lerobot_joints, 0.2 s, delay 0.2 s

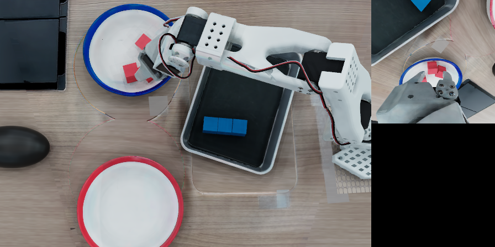R joints 18 30 -21 62 63, 284 -91 52, 29 -11 -95, 73 67 15, 31. Camera 234 124 666, 0 -21 -98, -100 -2 0
{"j1.pos": 18.3, "j2.pos": 30.3, "j3.pos": -21.2, "j4.pos": 62.4, "j5.pos": 62.7, "grip.pos": 27}

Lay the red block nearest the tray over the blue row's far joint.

{"j1.pos": 18.4, "j2.pos": 38.5, "j3.pos": -26.4, "j4.pos": 61.2, "j5.pos": 62.3, "grip.pos": 27}
